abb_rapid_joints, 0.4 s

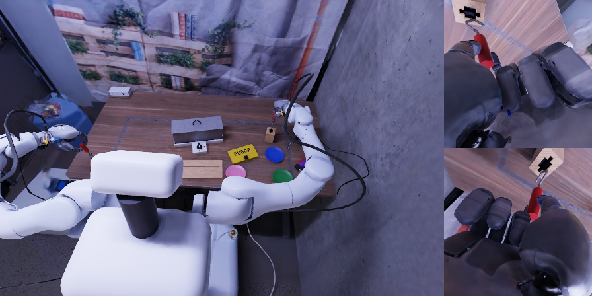R joints 0 -72 -61 -81 -9 4 24, 687 -406 193, 12 6 -99, -97 21 -10, 17, tips -46 -151 237, -44 -175 237, -19 -135 144, 4 -133 147, 21 -137 140. L joints 98 69 -47 -74 26 -59 -15, 380 543 196, 9 8 -99, 99 -10 9, 16, tips -77 154 214, -79 181 216, -35 142 113, -14 141 109, 7 145 107. Camera -238 -211 1100, 60 6 -80, 10 -100 0
T_ROB_R: MoveAbsJ [-0.2,-72.2,-61.4,-81.1,-9.3,4.2,24.5], vmax, fine, tool0;
T_ROB_R: g_MoveTo 17.3;
T_ROB_R: Set_thumb [-46.4,-151.1,237.0];
T_ROB_R: Set_index [-44.3,-175.4,236.9];
T_ROB_R: Set_middle [-18.8,-135.2,143.6];
T_ROB_R: Set_ring [4.3,-133.0,146.5];
T_ROB_R: Set_little [21.1,-137.0,139.8];
T_ROB_L: MoveAbsJ [98.1,69.5,-46.6,-73.6,26.3,-59.4,-14.8], vmax, fine, tool0;
T_ROB_L: g_MoveTo 15.6;
T_ROB_L: Set_thumb [-76.7,154.4,214.0];
T_ROB_L: Set_index [-78.6,181.0,215.8];
T_ROB_L: Set_middle [-35.1,141.6,113.5];
T_ROB_L: Set_ring [-13.7,141.5,109.5];
T_ROB_L: Set_little [7.2,145.1,107.0];

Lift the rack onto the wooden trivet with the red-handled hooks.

T_ROB_R: MoveAbsJ [-0.1,-72.2,-61.3,-81.1,-9.2,4.2,24.5], vmax, fine, tool0;
T_ROB_R: g_MoveTo 8.5;
T_ROB_R: Set_index [-44.6,-176.2,237.2];
T_ROB_L: MoveAbsJ [99.3,69.2,-46.5,-82.3,22.8,-52.8,-18.7], vmax, fine, tool0;
T_ROB_L: g_MoveTo 8.9;
T_ROB_L: Set_index [-78.7,181.1,215.8];
